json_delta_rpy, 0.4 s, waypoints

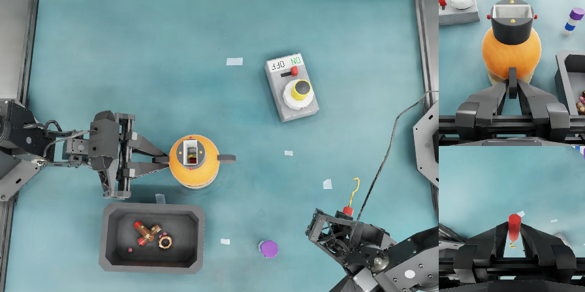R -155 -193 109, 27 -9 -96, 38 92 2, 15. L -32 132 65, -2 -88 -48, -100 0 4, 10. Camera -151 35 781, 20 -2 -98, 0 -100 2

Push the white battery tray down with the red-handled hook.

{"right": {"position": {"x": -3.3, "y": -12.0, "z": -46.6}, "rotation": {"roll": -3.8, "pitch": -7.8, "yaw": 2.7}, "grip": 0.00}, "left": {"position": {"x": -0.1, "y": 0.0, "z": 0.0}, "rotation": {"roll": 0.0, "pitch": 0.0, "yaw": -0.1}, "grip": 0.00}}
